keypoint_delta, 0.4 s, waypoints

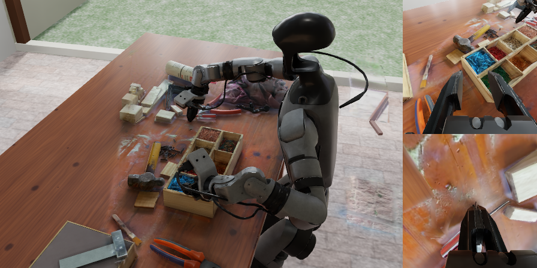R -41 824 1209, -25 96 -13, -72 -9 69, 2. L -28 711 753, -51 53 68, 80 -1 60, 39. Camera 837, 0 59 80, 100 0 0

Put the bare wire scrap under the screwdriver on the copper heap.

R492498484501501504508502498 L500500500504500503497500498
